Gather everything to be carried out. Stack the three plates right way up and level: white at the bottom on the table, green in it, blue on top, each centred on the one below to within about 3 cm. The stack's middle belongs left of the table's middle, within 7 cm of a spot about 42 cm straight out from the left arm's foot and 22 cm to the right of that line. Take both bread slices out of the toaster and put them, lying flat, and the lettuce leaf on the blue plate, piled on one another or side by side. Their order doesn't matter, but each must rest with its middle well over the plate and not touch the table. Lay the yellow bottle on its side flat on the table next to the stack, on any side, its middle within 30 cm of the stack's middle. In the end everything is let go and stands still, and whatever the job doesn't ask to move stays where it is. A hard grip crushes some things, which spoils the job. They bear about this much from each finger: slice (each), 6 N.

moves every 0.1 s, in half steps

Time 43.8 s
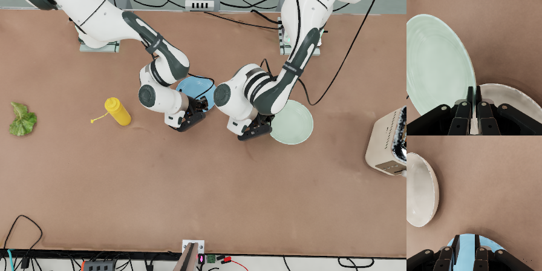C572 R499747360551583523423556469024e394625410 L565738340558581505420558487007e592619413

R377480555502492496500 L424500568502492502493
R377480557502490496500 L422504564502492502494
R377482557502490496500 L421510562502492502493
R379486559502492496500 L419516560502490502493
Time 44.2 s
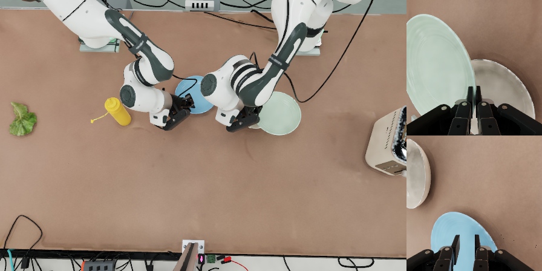C572 R485747362552581526427558464024e386620412 L554738349557582506420557484007e589619415

R379492559502492496500 L417522560504490502494
R393504557502494498500 L419526558504490500493
R407512554 L425526552504490500493
R429512550 L439522541504492500494
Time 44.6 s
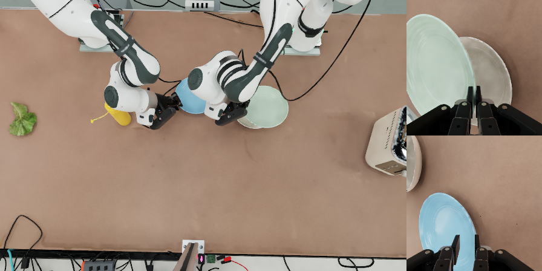C572 R472749365553580527430560462024e381617413 L543741357556582508420557480007e584622415

R453502545 L455528531504494500493
R469492539 L469530523504494500493
R479486533 L476532519504494500493
R481484530 L480526516504496502493
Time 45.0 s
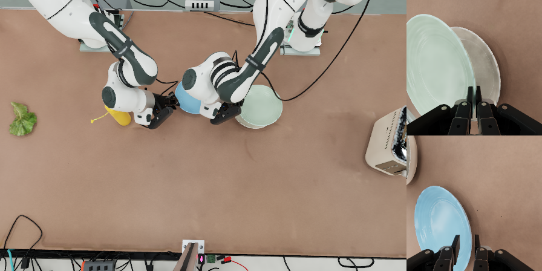C572 R470751367553580528430560462024e380616413 L539745359557582509421557479007e581625414

R479484529 L482524512
R477488527 L482522510
R477494523 L482522508
R482500518 L482524508
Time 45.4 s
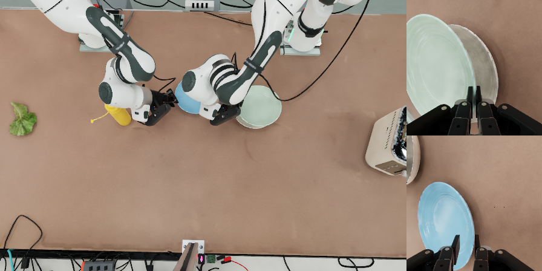C572 R468749369553580528429560462024e379614416 L539748360557582509421558479007e581627414

R492504512 L484524508
R500506506 L484526508
R504504500 L484520506
R506504496 L484514506
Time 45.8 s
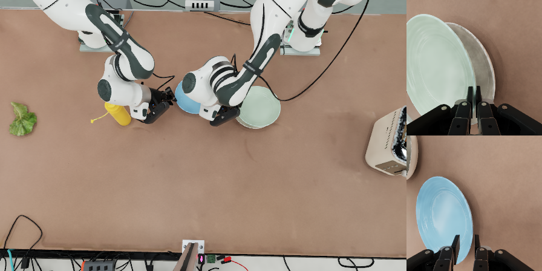C572 R467749371552581528429559462024e378612417 L539750360557582510421558479007e580628413

R506502494 L486510504
R506502494 L486506504
R506502494 L486506504
R506502494 L488506504
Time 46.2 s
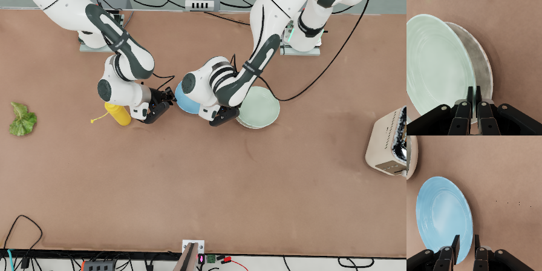C572 R467749371552581528429559462024e378612417 L538751360556582510420557479007e580628413

R506502494 L490506504
R506502494 L494504502
R506504496
R506504496
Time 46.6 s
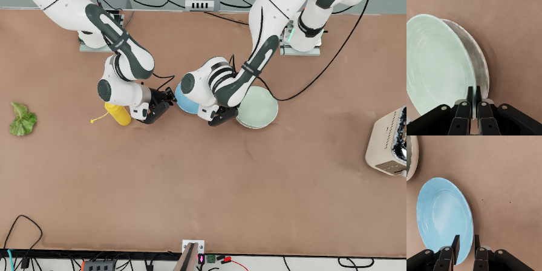C572 R467748370553581527429559462024e378612417 L537752361556582511420557479007e579629413

R504504498
R504506498
R504506500
R502504500
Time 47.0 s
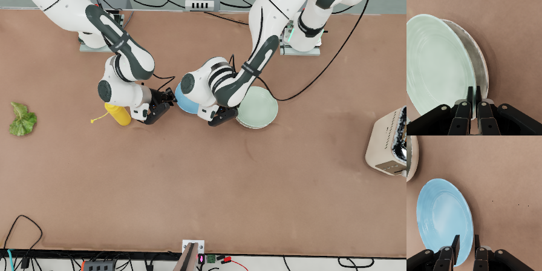C572 R467749370553580528429560463024e378613416 L537752361556582511420556479007e579629413

hold
hold
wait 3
R502512506 L500502504
R506524512 L500504508
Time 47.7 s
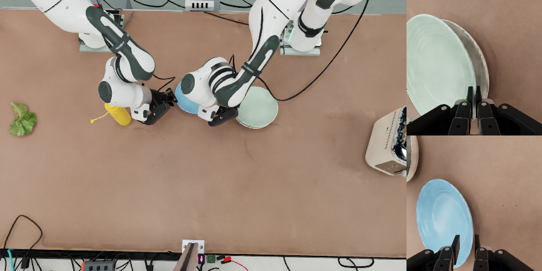C572 R468749370553580528429560463024e379614415 L537752361556582511420557479007e579629413

R514538516 L496502508500500500538
R520548518 L494498506500500498539
R524548515 L488494504500500498539
R526544513 L484490500500500498526
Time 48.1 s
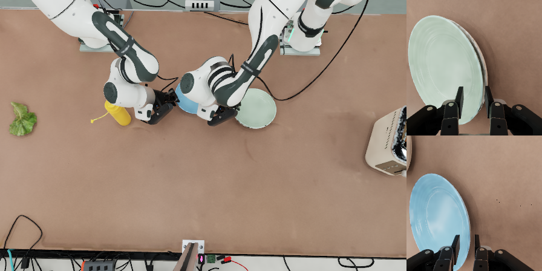C572 R469755373552580529429560462024e380616413 L536751361555583511420556479039e579629413

R524534507 L484490500500500498513
R520524502 L484492498
R514514498 L476470497
R510506496 L468448495
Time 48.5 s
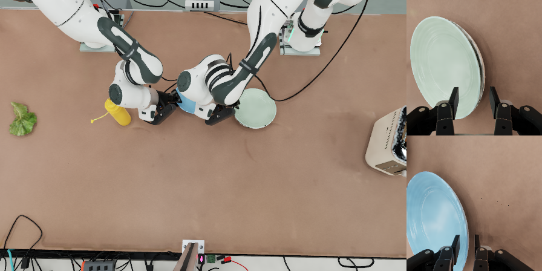C572 R472759374552580529429560462024e382619410 L533748361555583510420556479045e578629414

R506502496 L464438493
R506500498 L480444492502502500487
R504500500 L498454492504504502487
R504500502500500498476 L538464491506508504487
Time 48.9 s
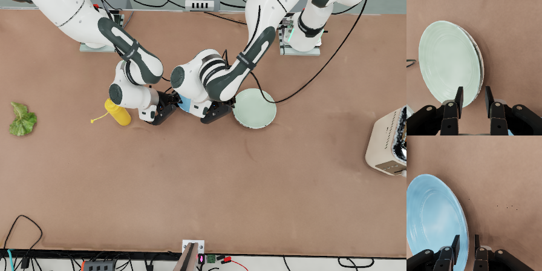C572 R472759374553580528429560463024e382619410 L529741359555583509420556478033e578628414

R502500502500500498476 L572466490506512506500
R500502502500500500477 L596464488506514508500
R498502500500500500493 L612464489504516512500
R498502500500500500494 L618464491502516512500
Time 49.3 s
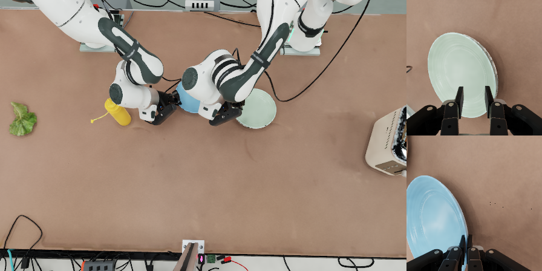C572 R472759374553580528429560462006e382619410 L539738355552585510417553482032e584622415

R498502500500500500494 L618464495502518512500
R498490500500500500494 L616466499502518510500
R498478500 L614468501500518510500
R498448500 L612470499500518510500
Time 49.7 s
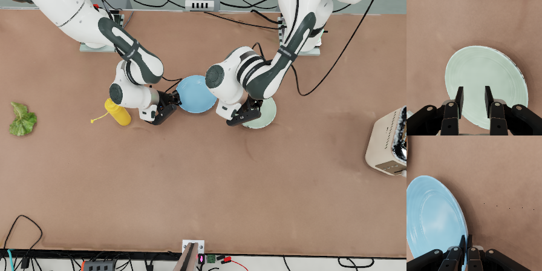C572 R473759374553580528430560462006e382619411 L553734352548587509414549487032e594613419

R498420500 L614470499500520510500
R494394500 L612470497500520510500
R490404504 L612470497500520510500
R484426508 L612468497500520510500
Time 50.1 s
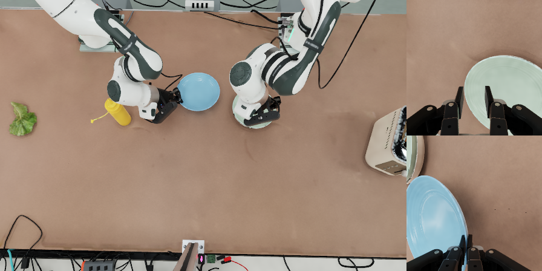C572 R475750372555579527431561460006e381616414 L568731350544590507411544492032e602606424

R480452512504502506494 L608470497498520510500
R478472519506502506494 L608470499498520510500
R476482521506502506494 L608470499498520510500
R476482519506502506495 L606470501500520510500
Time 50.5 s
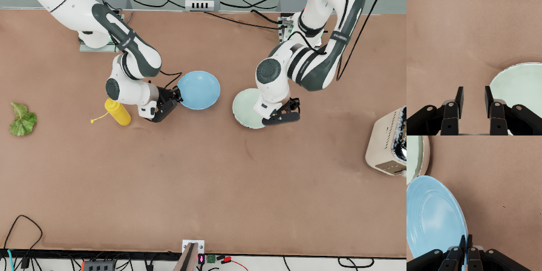C572 R475747372555579528431561461006e381614416 L582727347540592505408540498032e609601430

R478482515504502506495 L606470501500520510500
R482482508 L604472501500520510500
R488486504 L600472502500520510500
R494494502 L598474504500518512500
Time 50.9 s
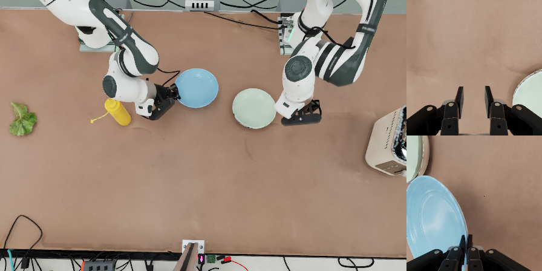C572 R472745374553580529430561463006e380611418 L597724344536593503407536504032e615598435

L598474504500518512500
R500506498 L596474506500518512500
R502508498 L596474506500518512500
R502508496 L594474506500518512500
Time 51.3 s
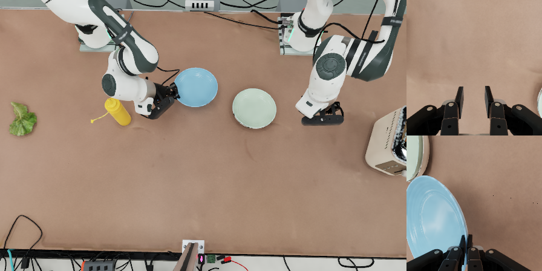C572 R472744374553580529429560463006e380611419 L612721341531595502405531510032e620596439

R504508496 L590474504500518512500
R504506496 L590474504500518512500
R504506496 L590474502500518512500
R506506496 L588474502500518512500
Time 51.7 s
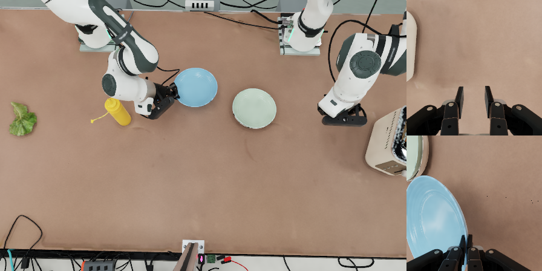C572 R472744374553580529429560462006e380611419 L626717338526597501404525516032e623595442

R506506496 L588476502500518510500
R506506496 L588476502498518510500
R506506496 L586476500498518510500
R506504496 L586474498498518512500
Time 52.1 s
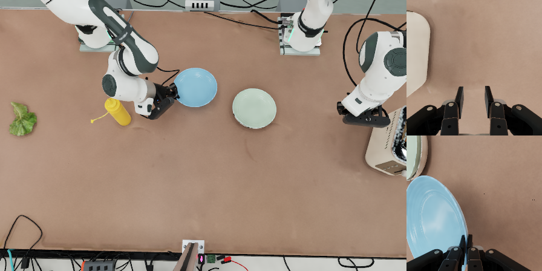C572 R471745374552580529429560463006e380611419 L640715337521598500404520522032e626595444

R508502494 L588472496500518512500
R508500494 L588470492500518510500
R506498496 L588470490500518510500
R504498498 L588472488500516510500
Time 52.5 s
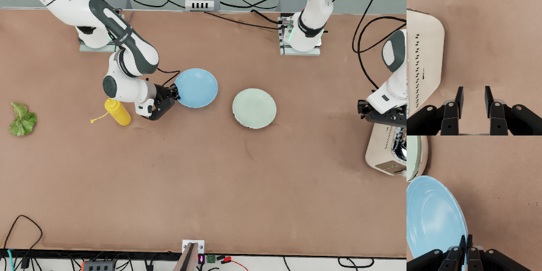C572 R472745374553580529430560463006e380612418 L654711335515599499405515527032e629595444

L586476488502516508500
L588480488504516508500
L590484484506518508500
L590488482506518510500
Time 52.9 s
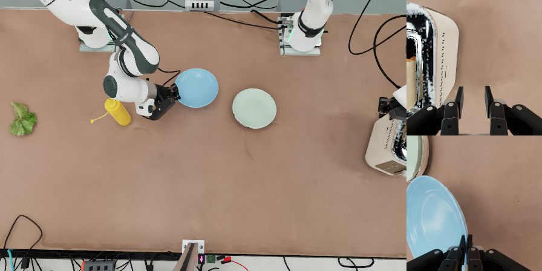C572 R473745374553580529430560462006e380612418 L667706333510599497406510533032e631595443

L593490478506516510500
L595492478506516508500
L593492478506516508500
L589494478506516508500
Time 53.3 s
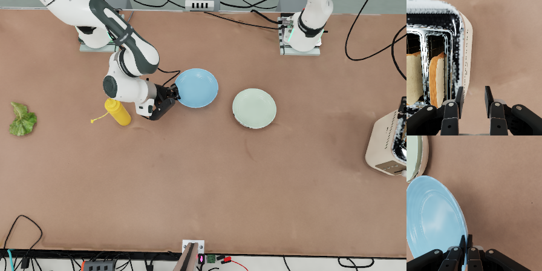C572 R473745374553580529430560463006e380612418 L681703331505600497408506538032e634597438

L580496480506516508500
L568500482506514506500
L556510485506512506500
L544516487506510504500
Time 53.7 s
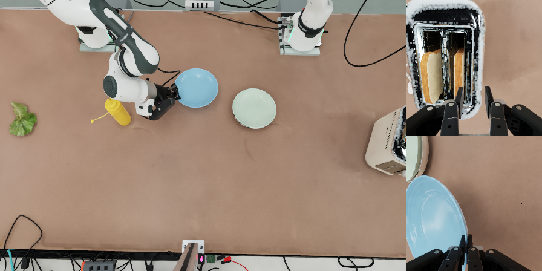C572 R473745374553580529430560462006e380612418 L691702329502600498409503542032e636599432

L538520491504508504500
L532520493504508502500
L528518495504506504500
L526514497504506504500
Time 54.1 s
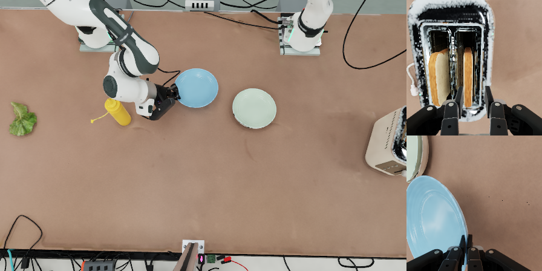C572 R473745374553580529430560462006e380612418 L695704327501600499410502543032e638601429

L526514497504506504500
L520512500502506502500
L518512500502506502500
L514514500502506502500
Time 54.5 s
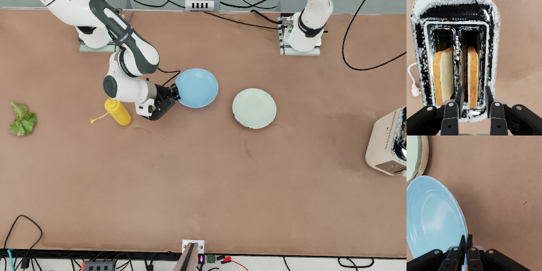C572 R473745374553580529430560462006e380612418 L696705327501600499410501543032e638601427

L514512500502506502500
L512510500502506502500
L512510502502506502500
L510508502502506502500
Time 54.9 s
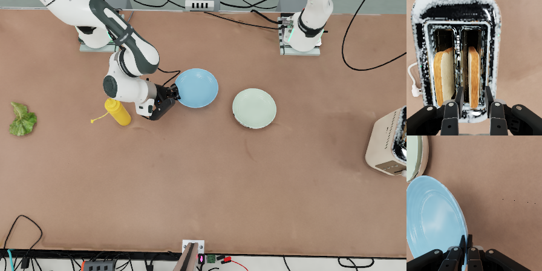C572 R473745374553580529430560462006e380612418 L697705327500600499410501544032e639602427

L508508502502506502500
L508508502502506502500
L508508502
L504506500
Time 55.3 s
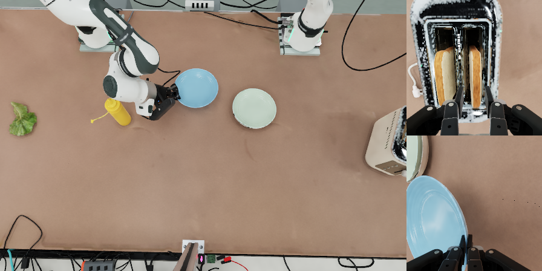C572 R473745374553580529430560462006e380612418 L698706327500600500411500545032e639602426

hold
hold
L496498498
L496498500
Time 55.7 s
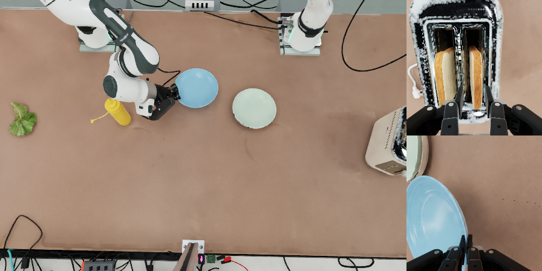C572 R473745374553580529430560462006e380612418 L698706327500600500411500546032e639603426

hold
hold
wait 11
R526488495500504500495 L498516502
R552474489500508500495 L498532502
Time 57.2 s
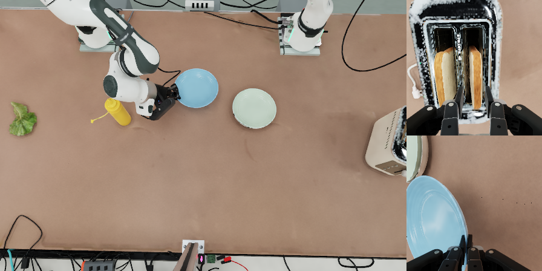C572 R473745374553580528429560463006e380612419 L698707327499600500411499546032e639603425

R576462484500510500495 L498548502
R593454478500510500495 L502550498
R599454474500510500495 L506548494
R589462472500508500495 L508542492
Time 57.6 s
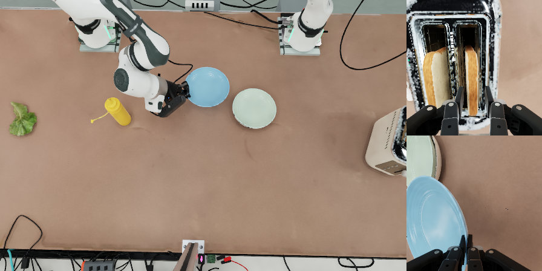C572 R486739373554581525427559467006e384612420 L697712328499600501411498546032e640603425

R587472468500510500495 L508530492498500496489
R589480466500510500495 L508520490498500496489
R593486464502510500495 L506512490498500498490
R587498466502508498495 L508510492
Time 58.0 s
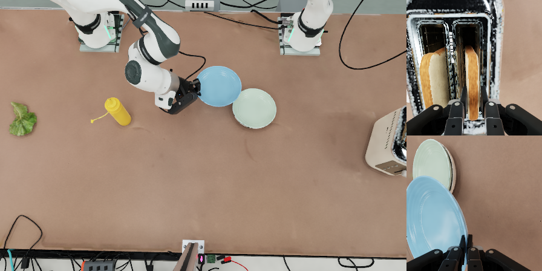C572 R497732371554581521424558470006e389612421 L697714328499600501411498546021e640604424

R579508466504508498495 L508510492
R585522462504508498495 L508510492498500498494
R595528458504510500495 L506510492498500498494
R605530455504510498495 L504508494498500498495
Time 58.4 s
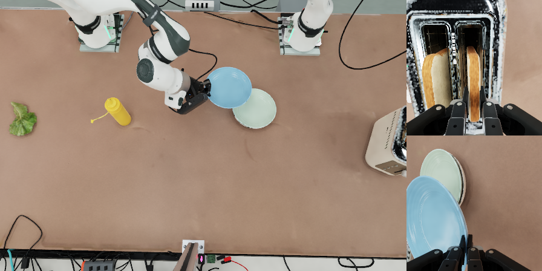C572 R507731369555582519423558474006e394616420 L698714328500600501411499546016e640604423

R599532460502508498495 L502506496
R585534464502508498495 L500506498
R585540462502508498495 L498494500
R591544458502510500495 L498484500
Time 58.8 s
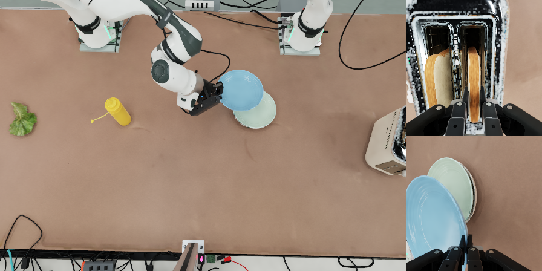C572 R519732367555582517422558478006e400622418 L698714327500600500411500546016e640604423

R601548456502510500495 L498454500
R607554455502512500495 L498424500
R595566460502510498495 L498398502
R579576462502508498495 L496382506
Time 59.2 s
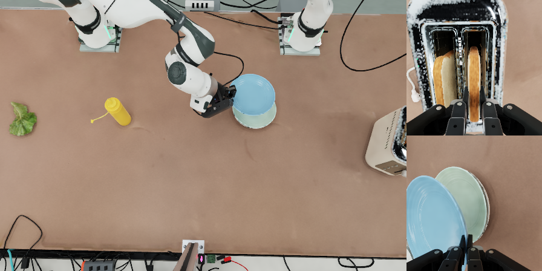C572 R531735365556582515420558482006e408629416 L698709325500600499411500546016e640603424

R553570465 L496398512
R531564465 L498408518
R519554468 L501420522
R513546472 L503428522
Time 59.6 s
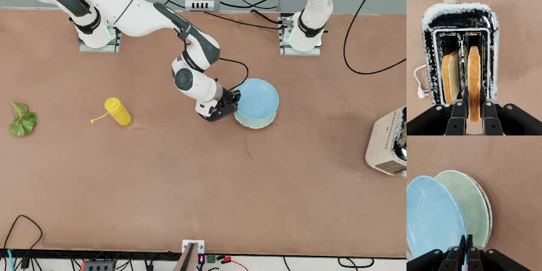C572 R535741363556581514420558483006e412636415 L697698324499600498411500546016e639602427

R511542476 L505432522506498498500
R510540480 L505438522506498496500
R510538482 L507444522506498496500
R510538482 L507448524504498496500
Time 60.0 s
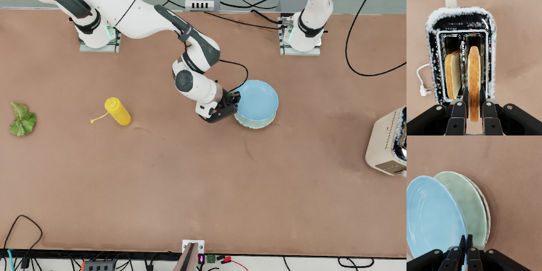C572 R535743363556581514420558484006e412637414 L697693324498600498412499547016e639601428

R510538482 L505450524506498496500
R512538482 L505452526506498496500
R512540482 L505452526506498496500
R512540482 L507454526506498496500
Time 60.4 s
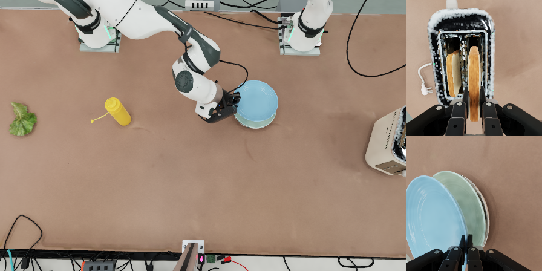C572 R535744363556582514420558484006e413637414 L697690324498600498412499547016e639601428

R512538482 L507460526506496496500
R512534480 L507464526504496496500
R510532480 L507468526504496496500
R510530482 L505470526506498496500
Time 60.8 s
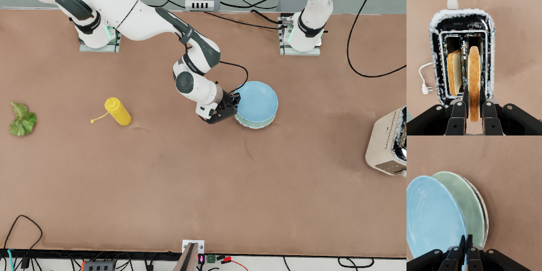C572 R536745362556582514420558484006e413639414 L698689324498600498412499547016e639601428

R510528484 L505470526506498496500
R508522488 L503470526506498496500
R506514492 L502472520504496496500
R504502496 L500478514
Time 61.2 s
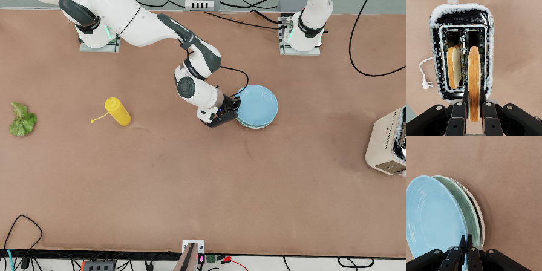C572 R536749360556582514420558484006e414642412 L698686326499600500411499546016e639600430

R502494500 L500490508
R500490504
R498492506 L498508500
R496496508 L498510498
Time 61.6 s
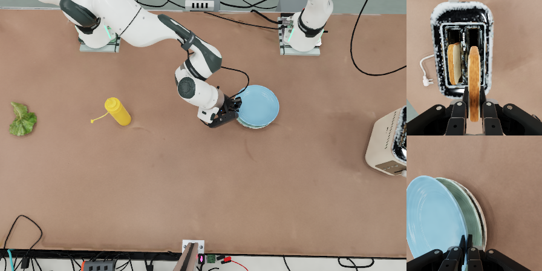C572 R537749360557581514420558484006e414643412 L698684327500600500411500545016e638600431

R494498506 L498510498
R492498504 L498508498
R492498502 L500506496
R492498502 L502504496
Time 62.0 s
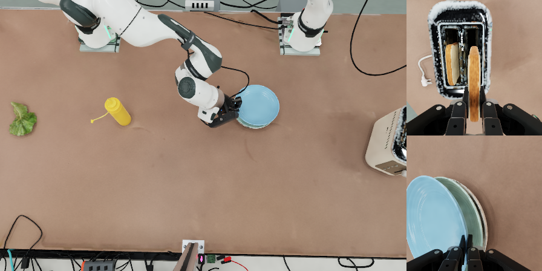C572 R538749360557581514421559484006e414643412 L697685328500600501411499545016e638600431

R492498504 L504502496
R492498504 L504502496
R492498504 L504502496
R494498506 L504502494
R494498506 L504502494
R494496504 L504502496
R496496502 L502502496
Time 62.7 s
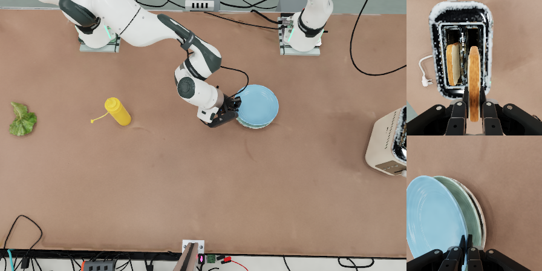C572 R537749360557581514420558484006e414643412 L698685327500600500411500545016e638600431

R498496502
hold
hold
hold
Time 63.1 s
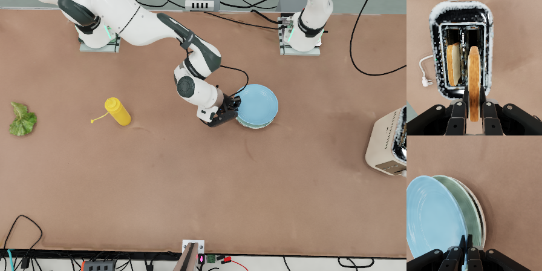C572 R536748360556581514420558483006e414642412 L698686327500600500411500545016e638600430

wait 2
R502508498 L472492507502500506500
R504514496 L442484515504500512500
R504514496 L442484515504498514500
R500508494500500500540 L423478522504498518500
R496504492500500500540 L407474528505496524500
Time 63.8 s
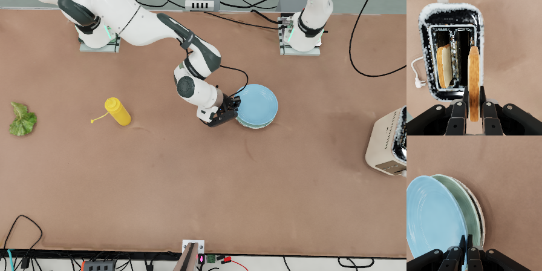C572 R536749360556581514420558483013e414642412 L692686328497600504411495545016e638600431

R494500492500500500539 L393472535507496528500
R490498492500500500526 L385474537507496528500
R486496494500500500513 L381478539507496530500
R484494496 L381484541507496530500
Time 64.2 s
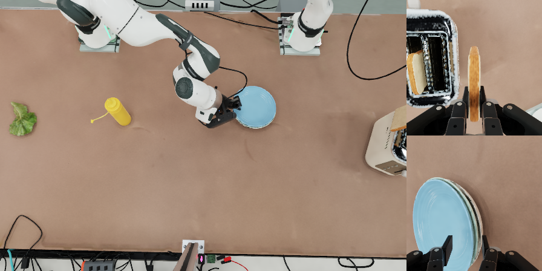C572 R535748359556581514420558484045e413641412 L679684331486599508411484543016e636599432

R470470497 L379492545507496530500
R458446495502498502500 L379498545507494530500
R448428493 L379500547507494530500
R430432496504488510540 L381502547507494528500
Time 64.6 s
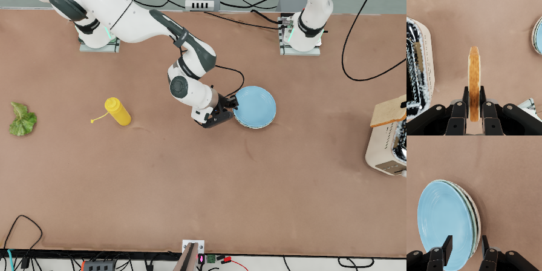C572 R530741357556582515420558483046e409636412 L664686334474596512413472540016e635598434

R416446498504480518540 L381502547507496528500
R404468498507472526540 L381504547507496528500
R398484492505468530529 L381506549507496530500
R402494488505466532516 L383508549507494530500
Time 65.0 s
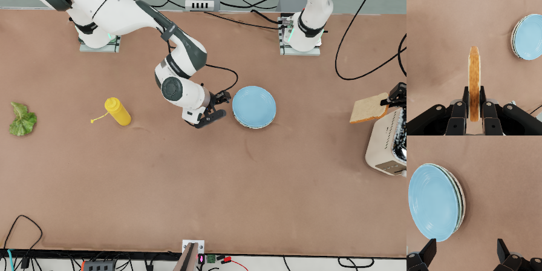C572 R515735358542587526416548474087e404629413 L650689338464592516416460538016e634597436

R410494482505464532500 L385510549507494528500
R415492478505464530500 L387510549507494528500
R419492474505464530500 L387510547507494528500
R421494472505464530500 L387512547507494528500
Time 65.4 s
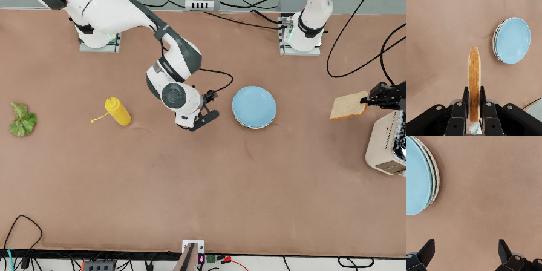C572 R498732359520591536416535459089e403629412 L636693342453586520421449534016e632597437

R425498470505464530500 L387512545507494528500
R429502468507464530500 L389514545505494526500
R431508468507464530500 L391514543505494526500
R433512466505464530500 L393516541505494526500
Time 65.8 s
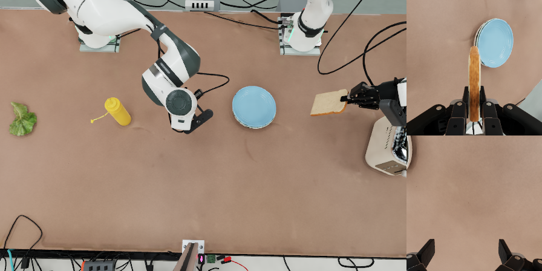C572 R482728358498590543420524445089e403632410 L622698347444579523427439530016e631597437

R435514466505464530500 L395516539505492526500
R435512468503464532500 L397520536505492526500
R435510470503462532500 L399524534503494526500
R435510470503462532500 L401528532503494526500
